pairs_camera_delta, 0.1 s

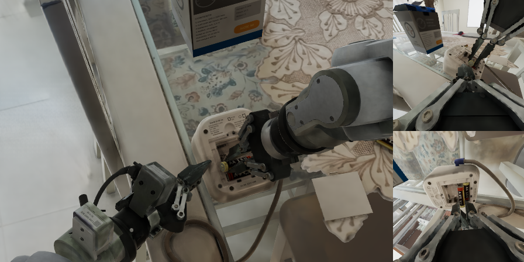R 49 48 872, -43 30 85, 30 94 -18, 14. L 16 47 874, 64 -48 59, 75 56 -35, 0. Camera 815, 0 -55 -84

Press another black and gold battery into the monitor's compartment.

R: position x=+7 y=-3 z=+4 rotation rx=+0.4 ry=+0.7 rz=+0.1 grip=-14 | L: position x=+0 y=+10 z=+10 rotation rx=-1.8 ry=-0.5 rz=+0.4
